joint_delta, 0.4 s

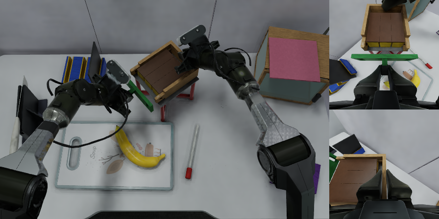R joints 23 130 -114 22 35 -31, 554 -31 191, 57 48 -67, 64 -77 -1, 10. L joints -12 102 -75 -32 41 58, 419 133 172, 38 -43 -82, -76 -65 -1, 16. Camera 5 4 999, 41 2 -91, 2 -100 -2

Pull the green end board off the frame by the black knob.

R505500498490501506490 L504489514496505507484
